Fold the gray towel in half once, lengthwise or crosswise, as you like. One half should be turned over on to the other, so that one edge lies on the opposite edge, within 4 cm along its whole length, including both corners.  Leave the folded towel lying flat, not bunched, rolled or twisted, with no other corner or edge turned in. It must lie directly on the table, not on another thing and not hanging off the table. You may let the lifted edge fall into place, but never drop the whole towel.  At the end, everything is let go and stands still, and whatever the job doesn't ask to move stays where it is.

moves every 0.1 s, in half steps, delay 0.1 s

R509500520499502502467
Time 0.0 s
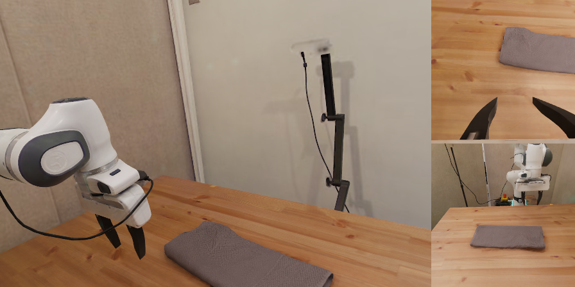C515 R444595400508599512581500441084e370498301

R518500536497502501467
R535500570495506504481
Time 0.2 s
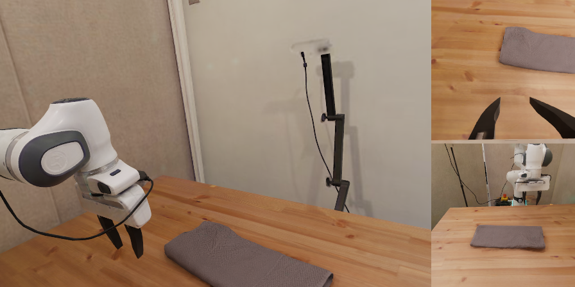C515 R444595401508599512581501441061e370498301

R548500599492508505500
R564506627491510507500
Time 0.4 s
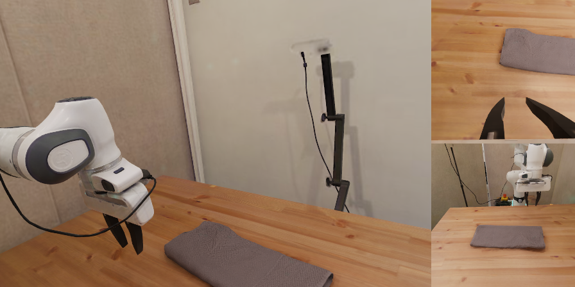C515 R445595404508599512580501440051e373497305

R577512644488510509500
R585524651485512510500
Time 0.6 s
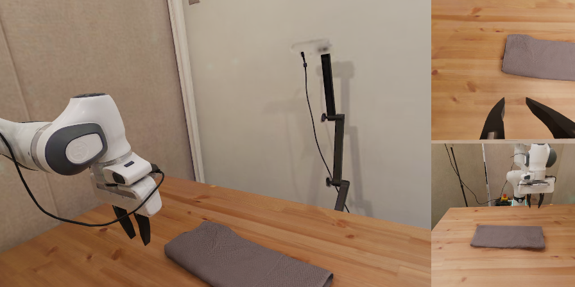C515 R448595413506599511579502439051e379497312

R590534654483512509500
R586550642484512507500
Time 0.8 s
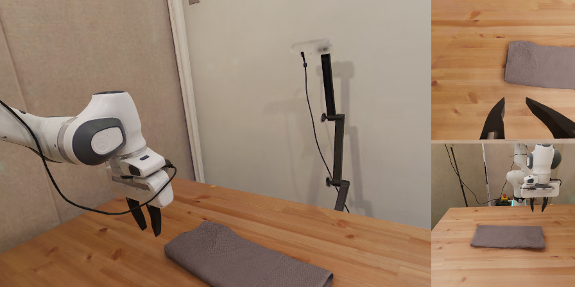C515 R453596423505600509577502437051e387498322

R578560630486512508500
R563562602487510506500
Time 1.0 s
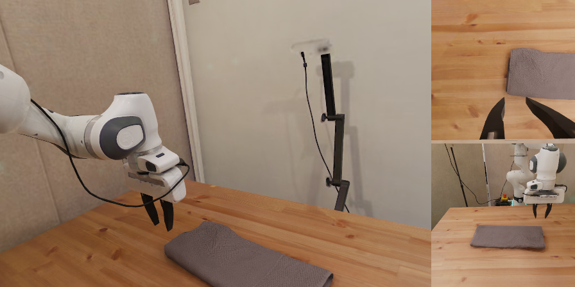C515 R458600433503600506576502435051e396501332

R548558580490510506500
R533542554491506504500
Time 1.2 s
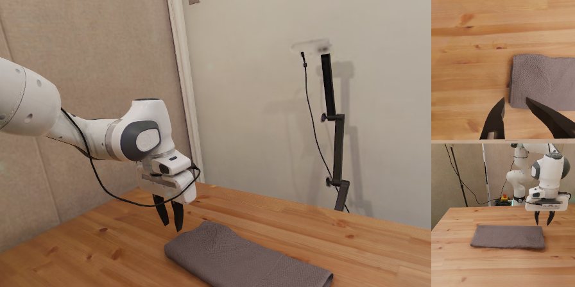C515 R462606440501600504574502433051e403505340

R523526535493504500500
R516506521494504499500
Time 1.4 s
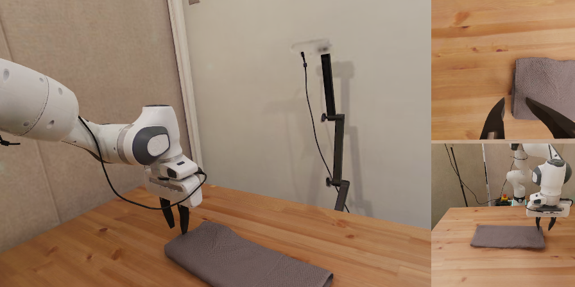C515 R464610443499600502573502432051e406508344

R510494511
R508488507
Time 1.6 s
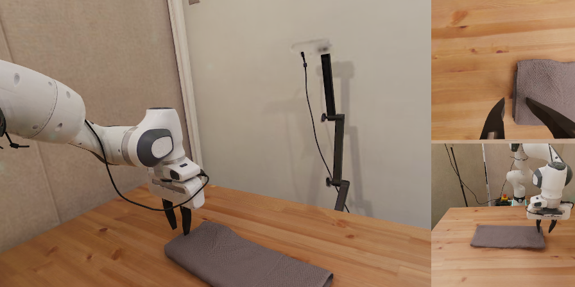C515 R465612445499600502573502431051e408509346

R507488504
R506490501
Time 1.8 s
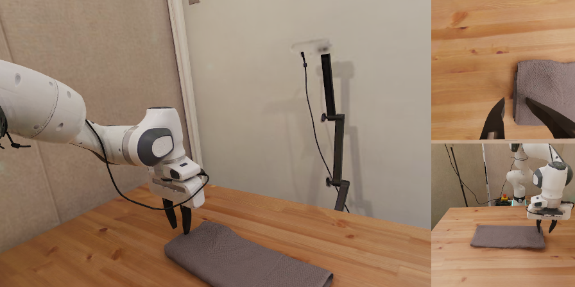C515 R465612445499600502572502431051e408509346

R506492501
R506492501
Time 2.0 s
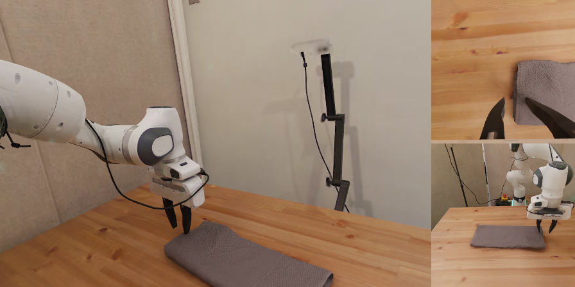C515 R465611445499600502572502431051e408509346

R506492501
R506492501
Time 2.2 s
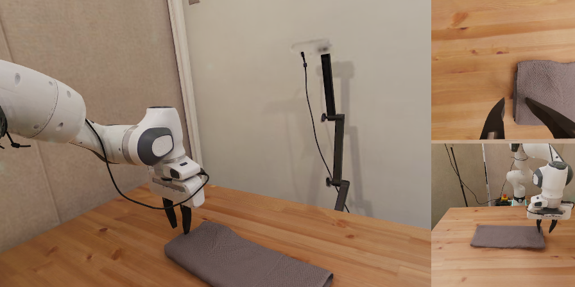C515 R465611445499600502572502431051e408509346

R506494501
R505494503
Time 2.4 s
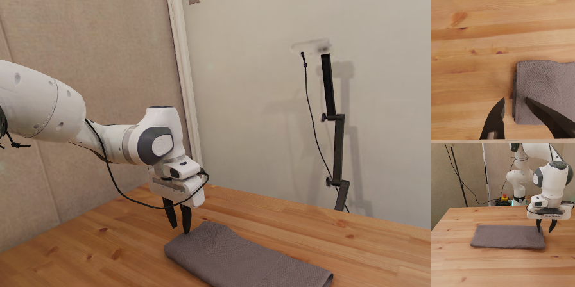C515 R465611445499600501572501431051e408509347

R503498502
hold
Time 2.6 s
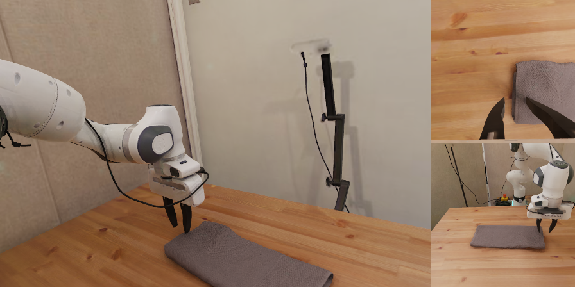C515 R466611445500600500572501431051e408510347

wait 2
R505504499
R507508497
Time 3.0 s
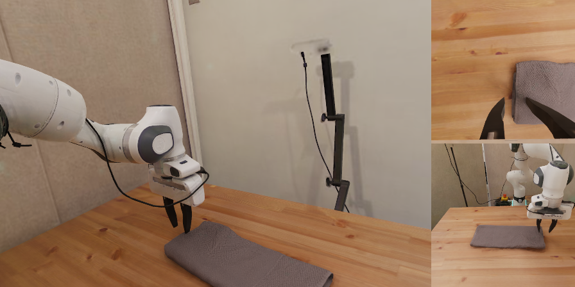C515 R466611445500600500572500431051e408510347

R508510495
R510514494
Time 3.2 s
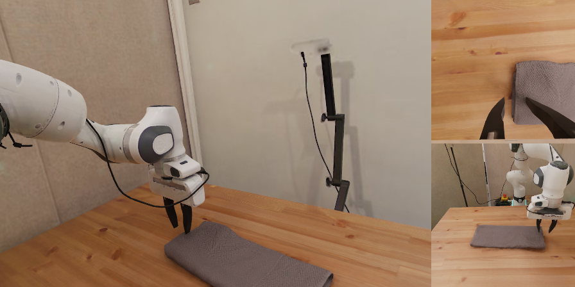C515 R466611445500600500572500431051e408510347

R512514491
R514514492
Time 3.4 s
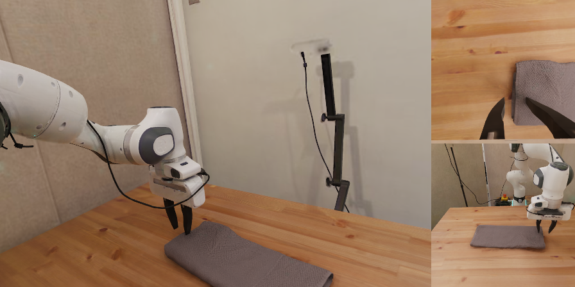C515 R466612445500600499572500431051e408510347

R513516494
R510518494
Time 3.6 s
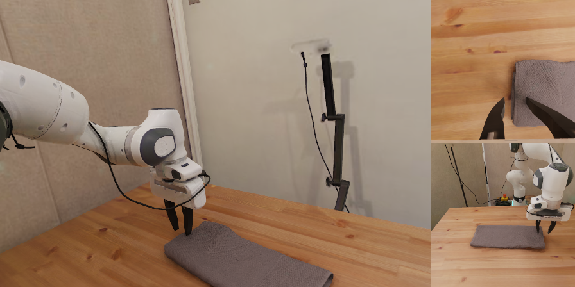C515 R466613444499600499572500431051e409510348

R509518496
R508520498
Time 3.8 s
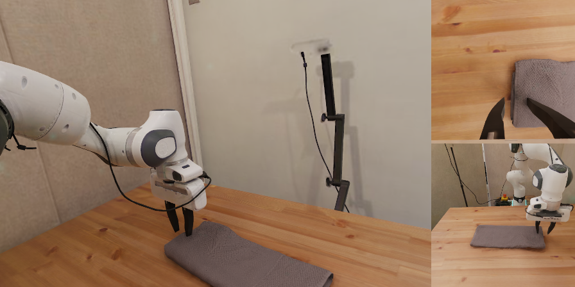C515 R467614444499600498572500430051e409511348

R510520499
R510520499
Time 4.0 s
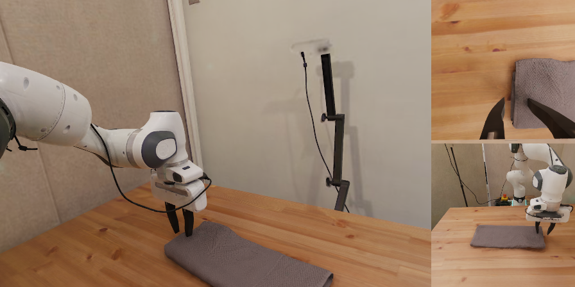C515 R466615444499600498572499431051e409511348

R510522499
R510528499
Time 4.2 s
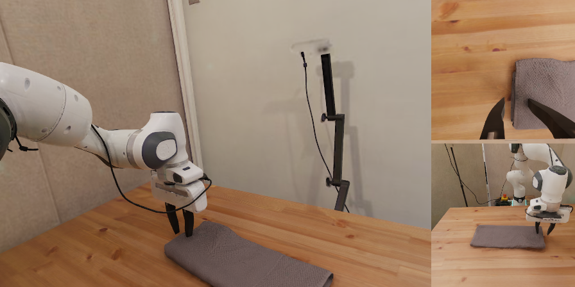C515 R466615444499600498572499431051e410511348

R510530499
R500500500500500500500
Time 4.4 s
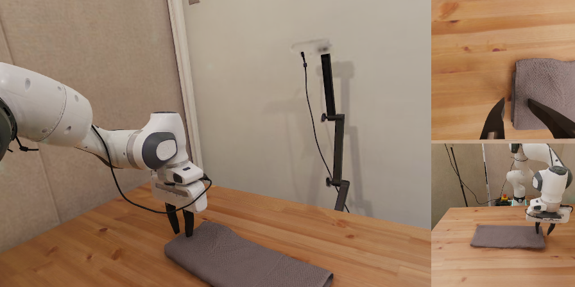C515 R467615444499600498572499431051e410511348

R500500500
hold
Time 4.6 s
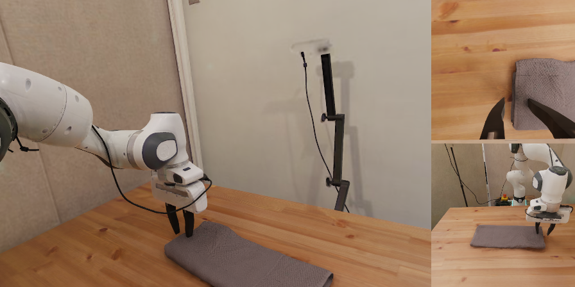C515 R467616444499600498572499431051e410511348

hold
hold
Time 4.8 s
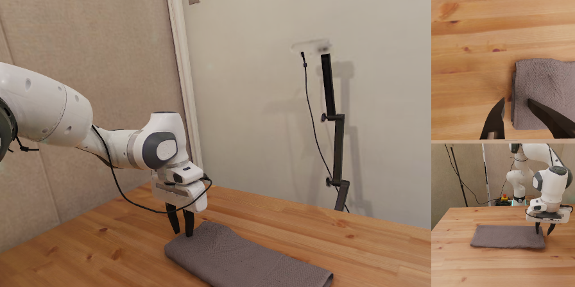C515 R467615444499600498572499431051e410511348

hold
R500502500500500500460
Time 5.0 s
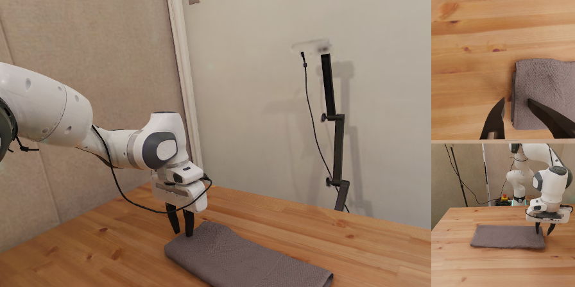C515 R467615444499600498572499431051e410511348

R500502500500500500460
R498502499500500500466
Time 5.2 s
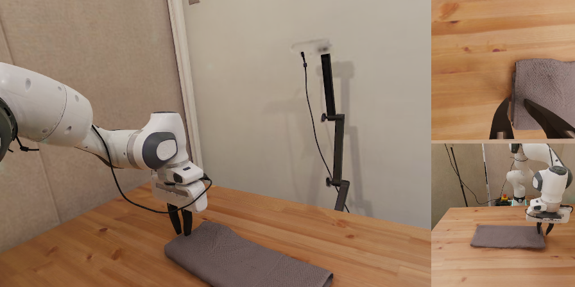C515 R467615444499600498572499431026e410511348

R498502499500500500485
R501502498500500500492
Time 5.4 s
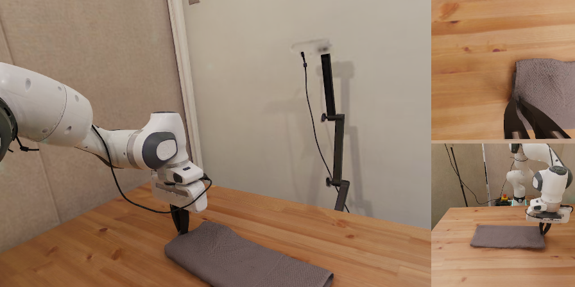C515 R467615444499600498572499431009e410511348

R501502498500500500492
R501502498500500500492
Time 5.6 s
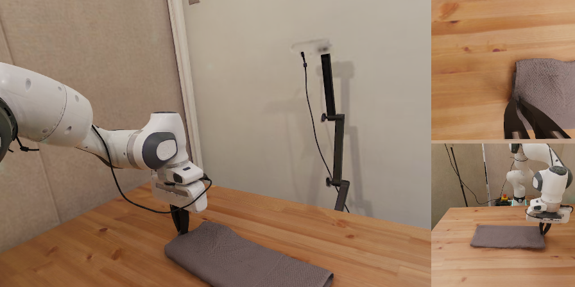C515 R467615444499600498572499430009e410511348

hold
hold
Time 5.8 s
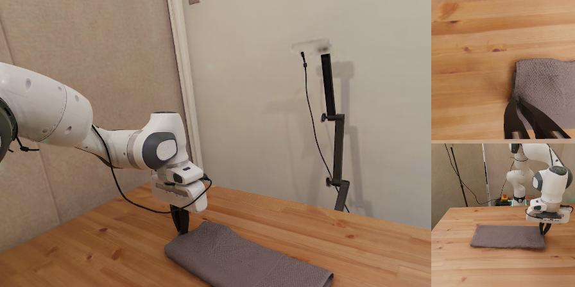C515 R467615444499600498572499430009e410511348

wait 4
R502486497503498499492
R503472495504498498492
R508448491
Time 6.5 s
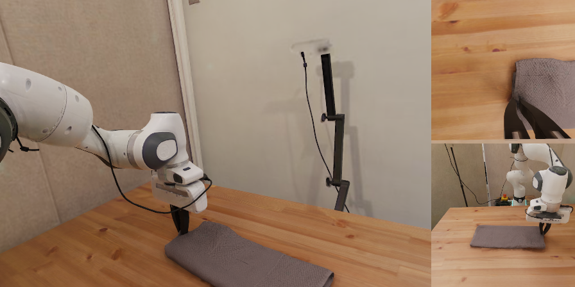C515 R467615444499600498572499430009e410511348

R513424487
R520398475508498502492
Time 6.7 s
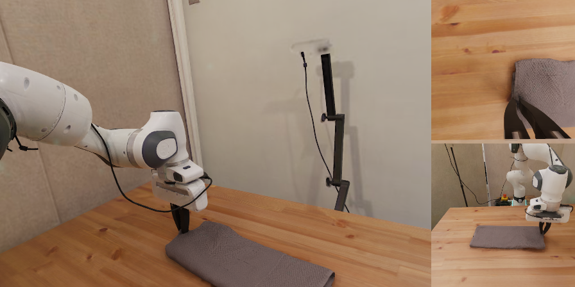C515 R467613444499600498572499430009e409511348

R527380467511498509492
R538368452517498515492
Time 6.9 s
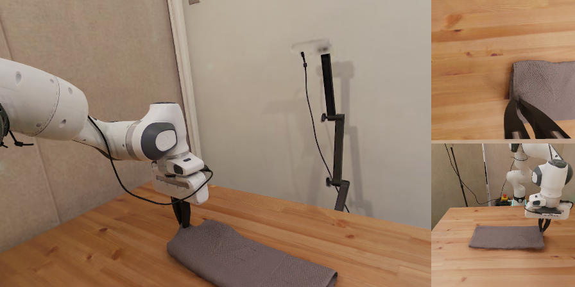C515 R469607443500600499572499430009e408509346

R545364443519498518492
R555368435521496519493
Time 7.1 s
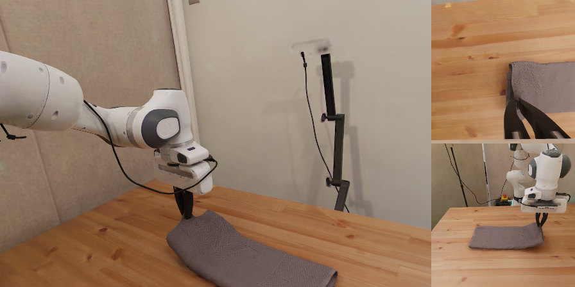C515 R473598439497600502571503430009e408507343

R557376431522496522493
R564390427522496522493
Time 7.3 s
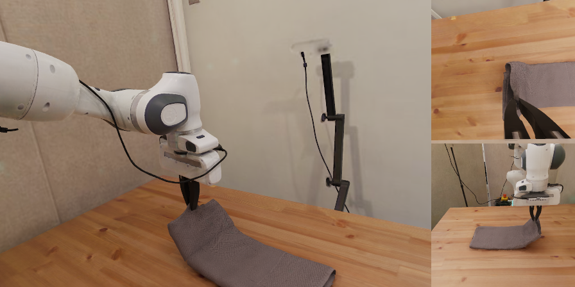C515 R479589434493600506571509430009e408506339

R570400425522496522493
R577418420523496520493
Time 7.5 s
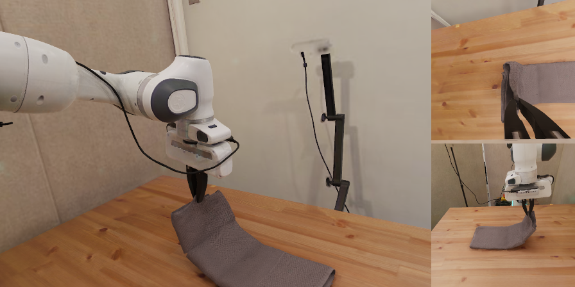C515 R485582427488599510570515431009e408505336

R583430419524496521493
R588448418524496521493
